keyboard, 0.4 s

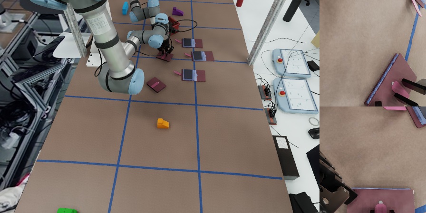R 48 972 1161, 10 98 19, 90 0 -43, 25. L 16 975 1211, 17 80 -58, 22 -60 -77, 0. Camera 1001, 1 81 59, 100 -1 0

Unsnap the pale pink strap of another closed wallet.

R> w1 L> x1
